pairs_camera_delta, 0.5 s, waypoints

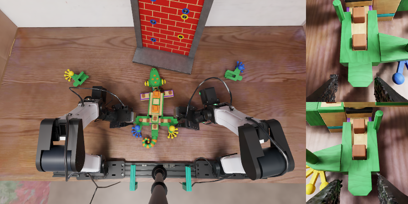R 111 87 859, -72 25 65, -1 -93 36, 38. L -100 79 870, 70 22 68, -5 96 -26, 37. Camera 873, -1 -34 -94

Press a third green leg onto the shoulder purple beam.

R: position x=+27 y=-11 z=-18 rotation rx=+0.4 ry=+2.2 rz=+0.3 grip=+1 | L: position x=-22 y=-2 z=-25 rotation rx=-3.3 ry=+0.2 rz=-1.9 grip=+2
